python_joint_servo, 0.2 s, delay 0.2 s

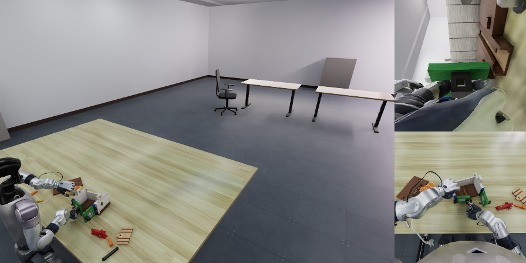R joints 5 -9 22 -16 92 23 -64, 255 -11 61, 85 52 -2, -3 1 -100, 23, tips -5 78 133, -2 115 132, -11 81 87, -26 81 86, -39 85 77. L joints -51 65 -75 -35 33 29 -18, 276 64 134, 8 -7 -99, 74 -67 11, 23, tips 3 78 133, 2 116 134, 12 82 88, 27 82 88, 40 85 79. Camera -206 -1270 1109, 76 50 -41, 55 -84 0
right.servo_j([0.081, -0.154, 0.383, -0.282, 1.607, 0.402, -1.114])
right.gripper.move(0.023)
right.move_thumb(-0.005, 0.078, 0.133)
right.move_index(-0.002, 0.115, 0.132)
right.move_middle(-0.011, 0.081, 0.087)
right.move_ring(-0.026, 0.081, 0.086)
right.move_little(-0.039, 0.085, 0.077)
left.servo_j([-0.892, 1.141, -1.306, -0.604, 0.576, 0.505, -0.316])
left.gripper.move(0.023)
left.move_thumb(0.003, 0.078, 0.133)
left.move_index(0.002, 0.116, 0.134)
left.move_middle(0.012, 0.082, 0.088)
left.move_ring(0.027, 0.082, 0.088)
left.move_little(0.040, 0.085, 0.079)

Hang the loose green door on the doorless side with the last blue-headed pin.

right.gripper.move(0.000)
right.move_middle(-0.011, 0.081, 0.086)
left.servo_j([-0.822, 1.138, -1.181, -0.633, 0.370, 0.592, -0.268])
left.gripper.move(0.000)
left.move_thumb(0.006, 0.088, 0.128)
left.move_index(0.003, 0.104, 0.129)
left.move_little(0.040, 0.086, 0.079)
